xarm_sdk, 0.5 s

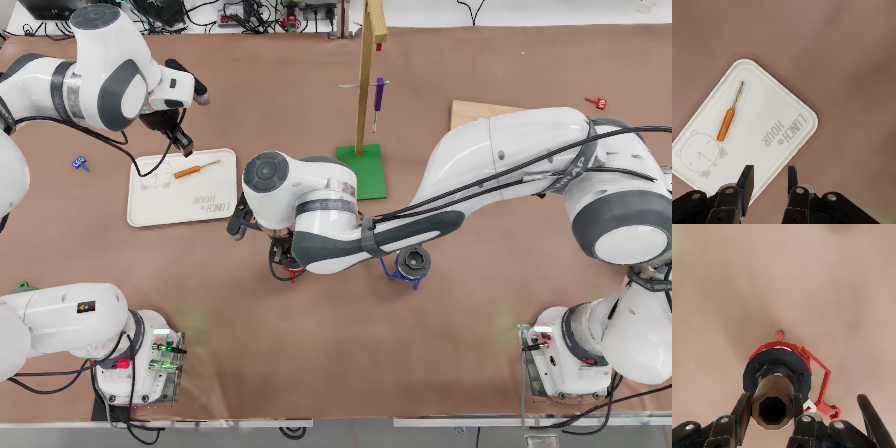R 187 133 181, 0 1 -100, 96 -29 0, 36. L 393 379 265, 0 0 -100, -70 -71 0, 28. Camera -92 24 1045, 36 1 -93, 0 -100 -1
right.set_servo_cartesian([187.0, 133.0, 180.9, -179.9, -0.4, 73.1])
right.set_gripper_position(359)
left.set_servo_cartesian([392.7, 378.6, 265.2, -179.9, -0.1, -44.5])
left.set_gripper_position(279)

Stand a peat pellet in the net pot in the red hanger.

right.set_servo_cartesian([186.8, 133.8, 169.4, -180.0, -0.7, 73.0])
right.set_gripper_position(0)
left.set_servo_cartesian([392.7, 378.5, 265.2, -179.9, -0.1, -44.5])
left.set_gripper_position(281)
